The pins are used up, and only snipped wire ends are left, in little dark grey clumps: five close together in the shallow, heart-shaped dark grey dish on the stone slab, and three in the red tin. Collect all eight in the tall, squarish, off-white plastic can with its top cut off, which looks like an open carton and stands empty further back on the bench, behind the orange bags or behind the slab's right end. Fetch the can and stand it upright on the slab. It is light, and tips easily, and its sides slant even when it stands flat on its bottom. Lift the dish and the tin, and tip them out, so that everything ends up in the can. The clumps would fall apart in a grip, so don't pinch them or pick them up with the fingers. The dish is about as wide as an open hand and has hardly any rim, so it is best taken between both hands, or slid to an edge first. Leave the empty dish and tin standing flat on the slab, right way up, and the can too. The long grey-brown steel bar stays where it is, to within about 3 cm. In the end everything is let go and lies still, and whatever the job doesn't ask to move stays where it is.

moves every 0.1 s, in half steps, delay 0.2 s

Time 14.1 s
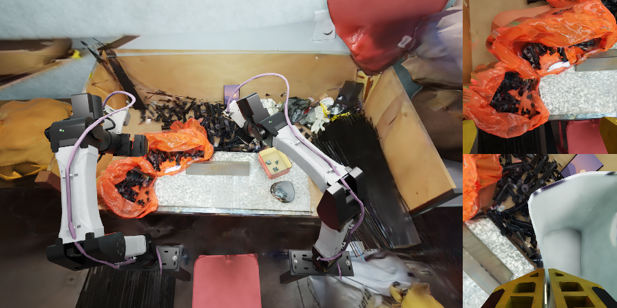C558 R510673390479576562564463567003 L419654356503589545600499495094

R461498426497476506498
R461504416496474503498
R462498433497478504498
R460500432497478506498
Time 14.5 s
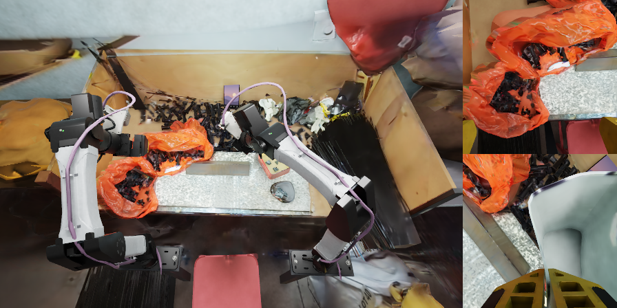C558 R505672379473576559557463574003 L419654356503589545600499495094

R463506429496478503498
R459510414496474503498
R465506431496478503498
R464508433495476505498
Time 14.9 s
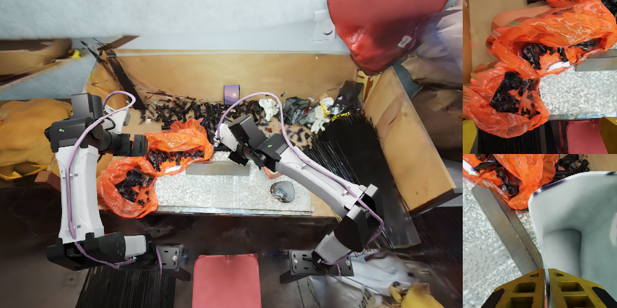C558 R500673367466576556549464579003 L419654356503589545600499495094

R462512433495476505498
R458520418495472505498
R460516432495476505498
R458518436497476508498
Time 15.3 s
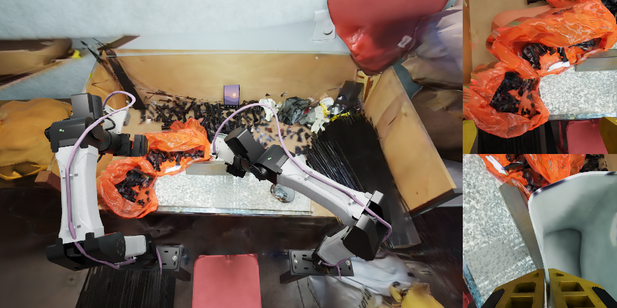C558 R496674357461576551540464584003 L419654356503589545600499495094

R456522438497474508498
R451534427497470508498
R457524442497476506498
R458530450497478506498
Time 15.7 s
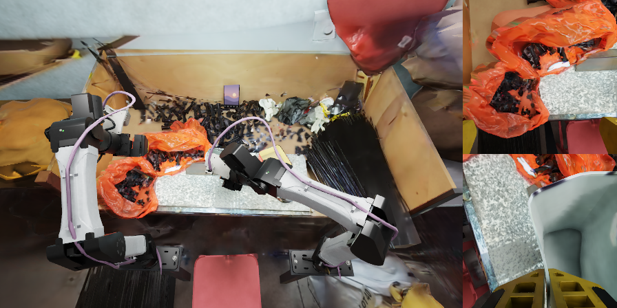C558 R491678346454577545530466589003 L419654356503589545600499495094

R463532459497480506498
R465542457495480505498
R471536462496482503498
R473530472496486503498
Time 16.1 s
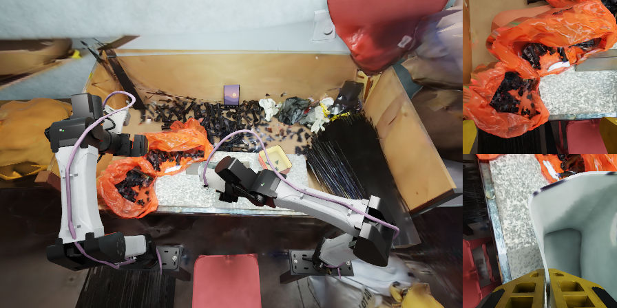C558 R487684339450577540521466592003 L419654356503589545600499495094

R477526479496488503498
R480530481496490501498
R484534482494490499498
R484532482494492499498
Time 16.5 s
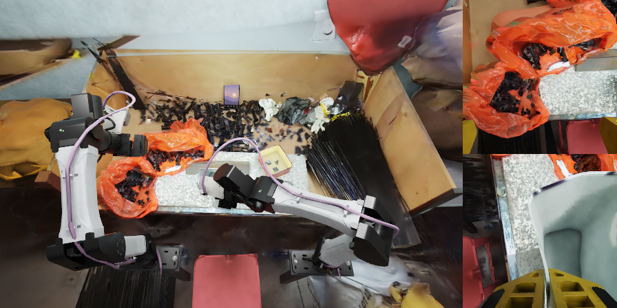C558 R485688335448577537517467593003 L419654356503589545600499495094

R484530484492492499498
R488532484492492499498
R490536487492494497498
R492538487492494497498
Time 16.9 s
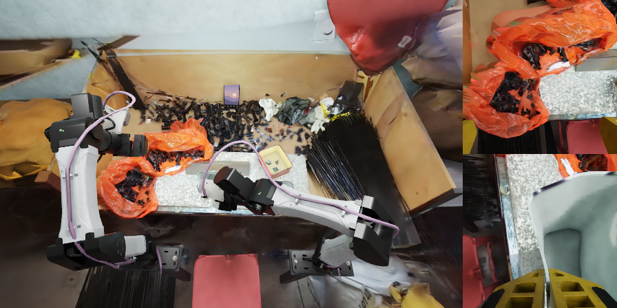C558 R485690334448577537516467593002 L419654356503589545600499495094

R490530487492494497498
R487524488492494497498
R487522488492494497498
R487522488492494497498
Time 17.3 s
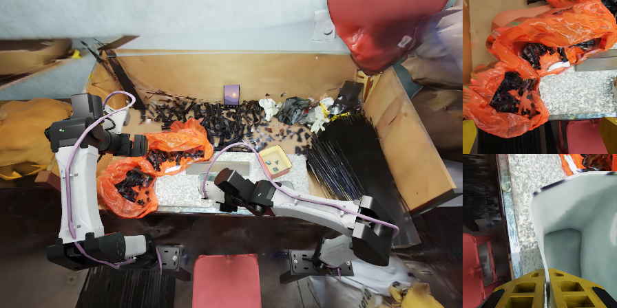C558 R486692334448578536515467593002 L419654356503589545600499495094

R487520488492494499498
R489516491494494499498
R491506493
R495500495
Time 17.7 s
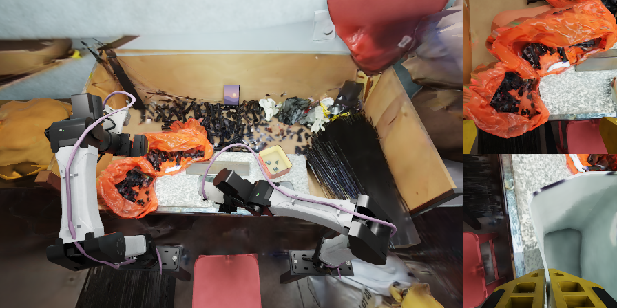C558 R485695333449579534514469594003 L419654356503589545600499495094

hold
hold
hold
hold
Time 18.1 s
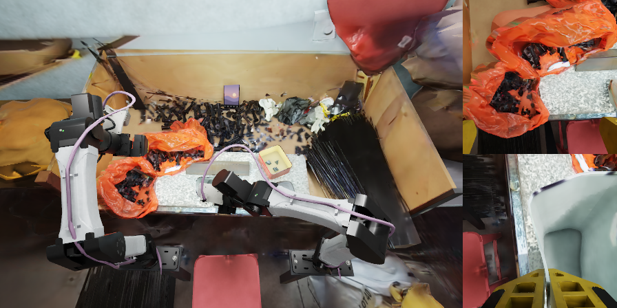C558 R484695332448579532512470595003 L419654356503589545600499495094

hold
R500500502
hold
R497502504
R497502504
R497506504
R497508504
R500510502
R500516502
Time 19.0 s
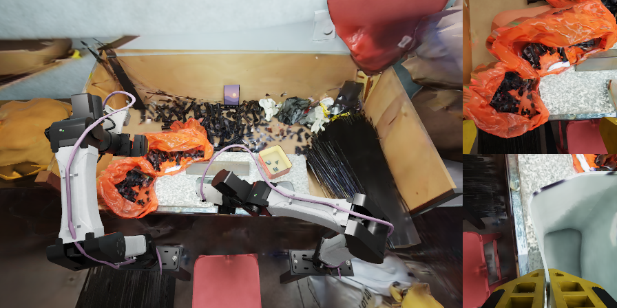C558 R484696332448579532512470595003 L419654356503589545600499495094

R504520501
R504524501
R506526499
R504524499
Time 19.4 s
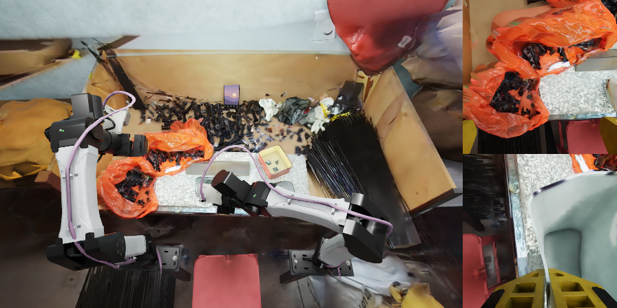C558 R483697333447579532512470595003 L419654356503589545600499495094

R506522499
R504520499
R504518499
R506516499
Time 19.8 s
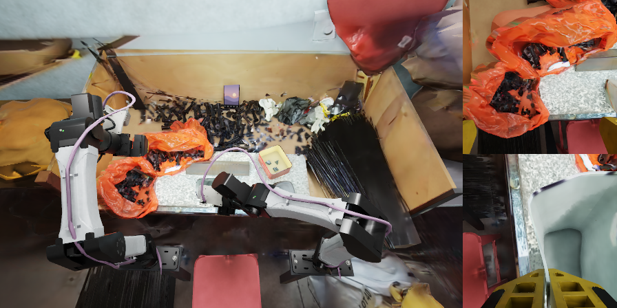C558 R483699333447579532512470595003 L419654356503589545600499495094

R506516499
R508516497
R508516497
R510516497
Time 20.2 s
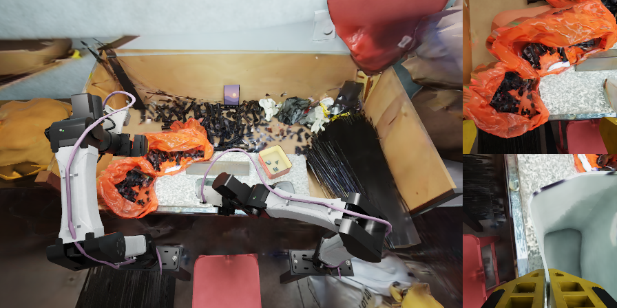C558 R483700333446578533512469594003 L419654356503589545600499495094

R510516497
R510516497
R500500500500500500498
hold
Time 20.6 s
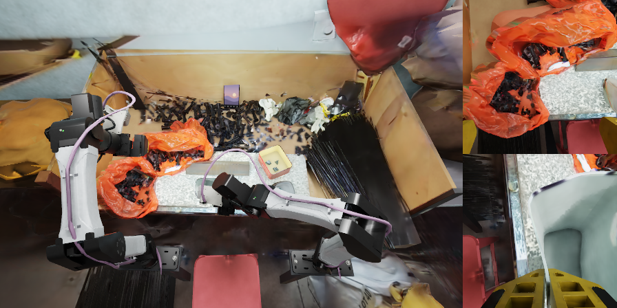C558 R483700333446577533512469594003 L419654356503589545600499495094

hold
hold
R500500500500500500540
R500500500500500500540
R500500500500500500527
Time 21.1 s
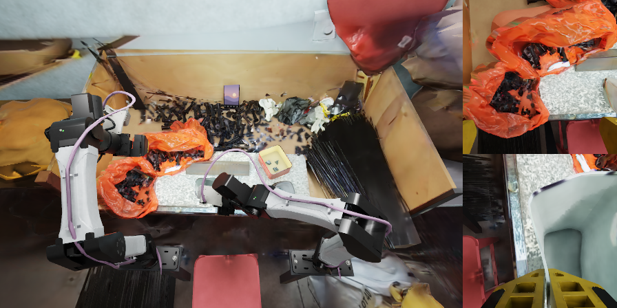C558 R483700333446577533512468594008 L419654356503589545600499495094

hold
hold
hold
hold
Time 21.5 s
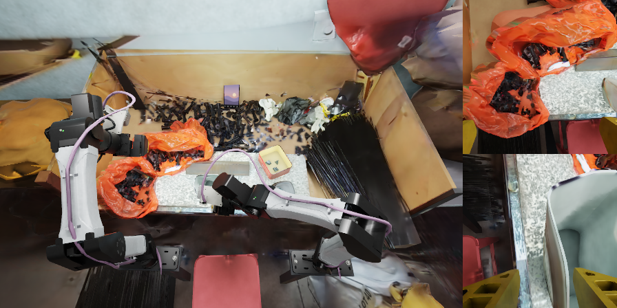C558 R483700333446577533512468594041 L419654356503589545600499495094

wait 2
R504500499498500498500
R506502497
R513494492497500494500
R520484486497502494500
R525462481497502494500
R523436479
R517416480501502504500
R510408485503502508500
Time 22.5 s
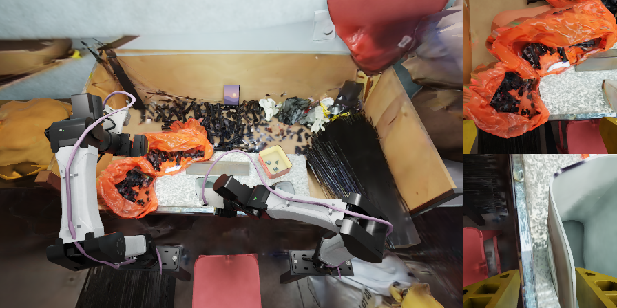C558 R485701331449581531510470595041 L419654356503589545600499495094

R505424491505502509500
R503440494503502508500
R504458499503504506500
R502466500501504504500
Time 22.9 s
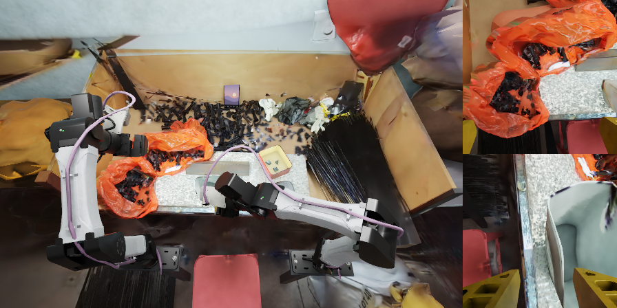C558 R486691328447579531510470595041 L419654356503589545600499495094

R500466502503504506500
R498464502503504506500
R498464502503502506500
R498464502503502506500
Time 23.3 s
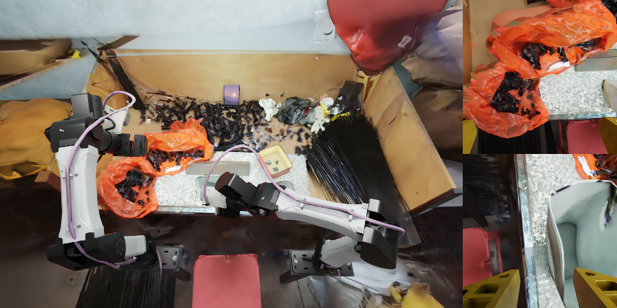C558 R487690328448579531510470595041 L419654356503589545600499495094

R498468502503502508500
R500480502501502506500
R500494500
hold
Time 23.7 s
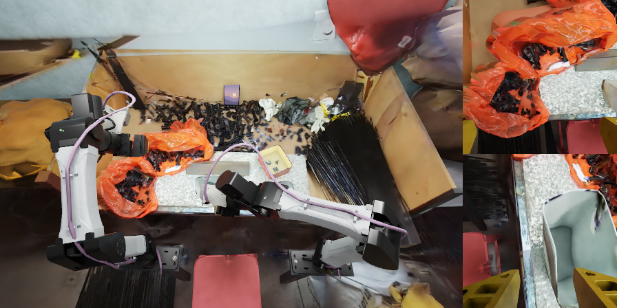C558 R486686328445577532512469594041 L419654356503589545600499495094

hold
R500504502
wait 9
R504502497501498496540
R509502493501496494540
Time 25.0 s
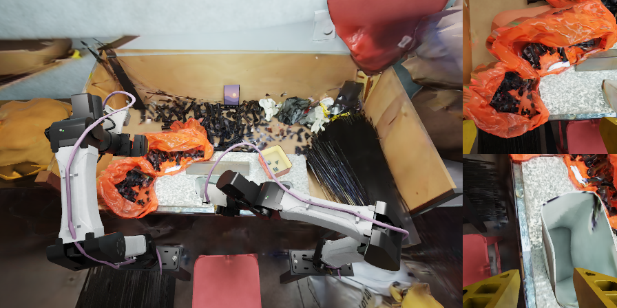C558 R486686328445577532512469594041 L419654356503589545600499495094

R528490487501490496534
R543480483501484496514
R567472481500478502508
R587470483501474506500
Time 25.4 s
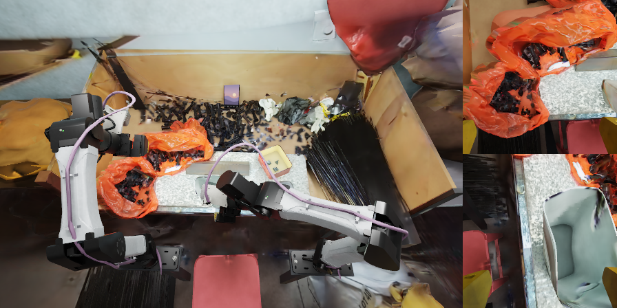C558 R488686327446578531510469595090 L419654356503589545600499495094

R575486482500476502500
R573512485498476500500
R572534491498474500500
R575544494496476499500
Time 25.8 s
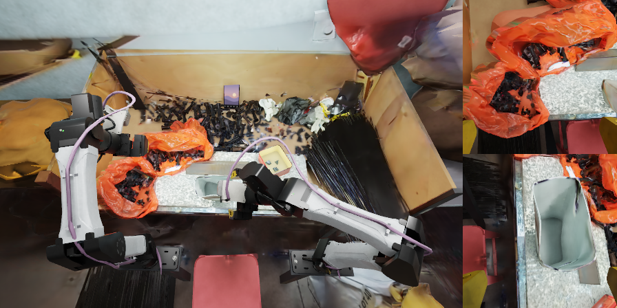C558 R499679328441575530505466594093 L419654356503589545600499495094

R573542499498476502500
R563540500499474504500
R564552502499474504500
R564558502499476504500
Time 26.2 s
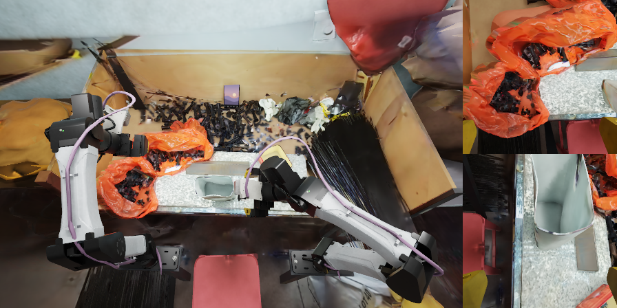C558 R511683332439575526500467594093 L419654356503589545600499495094

R560556502499476504500
R556552503501474506500
R535536496501476506500
R533544496499478504500
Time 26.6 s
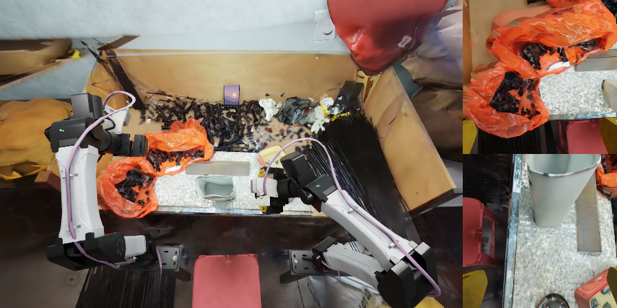C558 R523692336439576524497468595093 L419654356503589545600499495094

R537552497497478504500
R552562503496482503500
R543552497497484504500
R537550495497482506500
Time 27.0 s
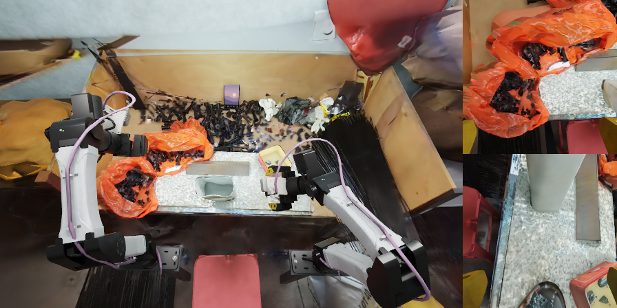C558 R531698341438575522493467594093 L419654356503589545600499495094

R539550495495482505500
R546558500493486505500
R539550493493488505500
R528538487493488507500
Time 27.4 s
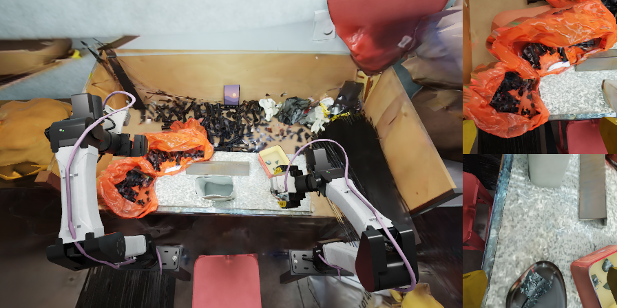C558 R540706345439576520490468594093 L419654356503589545600499495094

R520532486493490509500
R518530486491492509500
R514522488491494509500
R508514489493494509500
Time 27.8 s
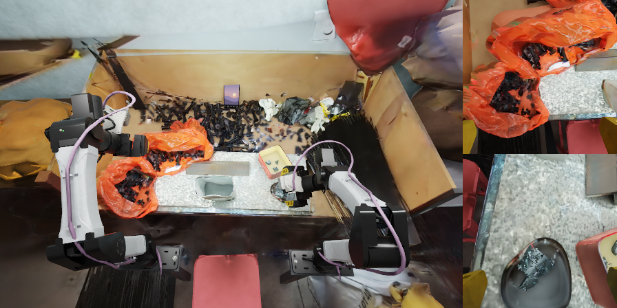C558 R547712347439577517489470595093 L419654356503589545600499495094

R505508491493496509500
R503506490493498509500
R502506488491498509500
R502506486491500509500
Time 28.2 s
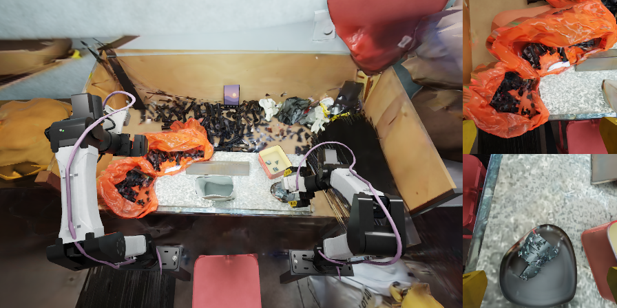C558 R551716348439578516488472595093 L419654356503589545600499495094

R502506488491500511500
R498502486491500511500
R494500485491498511500
R490496483493498509500
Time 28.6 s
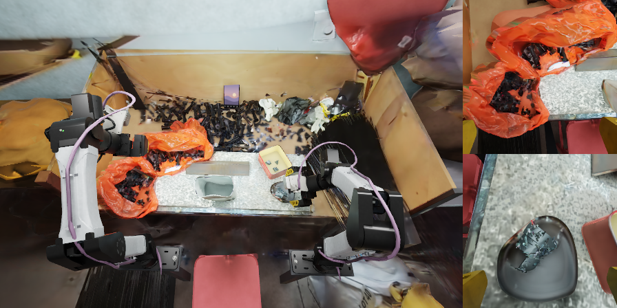C558 R553717349439578515489473596093 L419654356503589545600499495094

R488496480493498509500
R489496478493498509500
R489496478493498509500
R490498481493500509500
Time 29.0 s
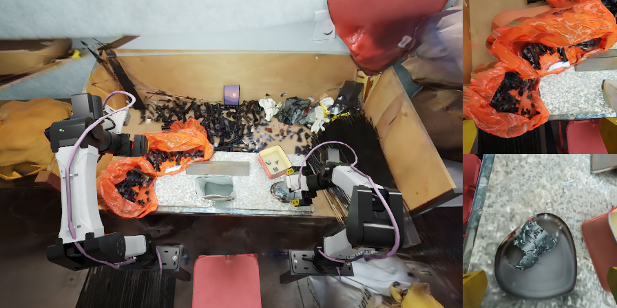C558 R553718350439578515489473596093 L419654356503589545600499495094

R492498483493500507500
R496500485494500503500
R498502488
R499504492
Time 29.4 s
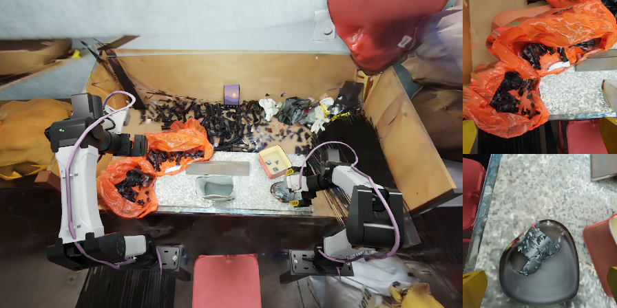C558 R552717348436576513490474596093 L419654356503589545600499495094

R501502496
hold
hold
hold
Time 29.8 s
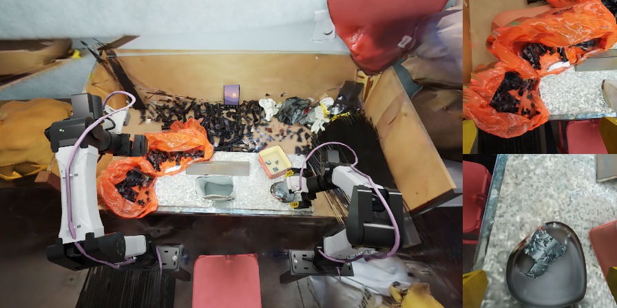C558 R552717347436576512490476597093 L419654356503589545600499495094

R502504502
R501508504502502500500
R501518504502506500500
R503526508502508500500
R502532512502508500500
R504536517502508498500
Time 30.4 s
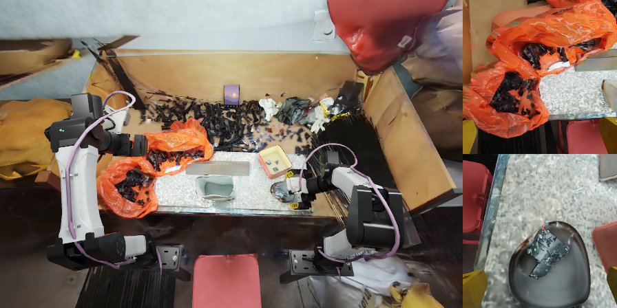C558 R551719346436576512490476597093 L419654356503589545600499495094

R504538517502506498500
R502536516
R501526520
R501520522
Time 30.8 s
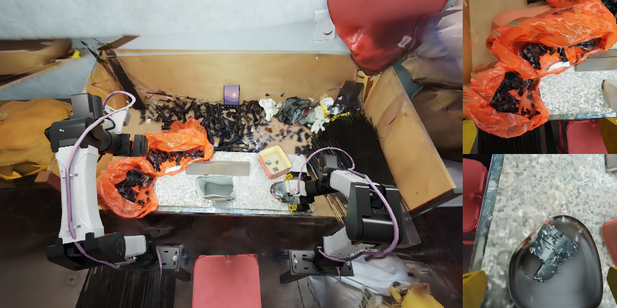C558 R552723346436575513492476597093 L419654356503589545600499495094

R503514525
R503510527
R502508529496504499500
R502504533496504497500
